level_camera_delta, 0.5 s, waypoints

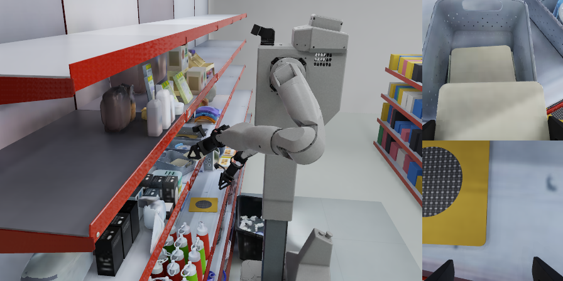R 56 1001 1959, -56 81 -13, 0 16 99, 57. L -74 642 1584, -65 61 46, 57 -1 82, 81. Camera 1073, 0 34 94, 100 0 0

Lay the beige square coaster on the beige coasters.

R474522473498499501499 L482491497500500503490
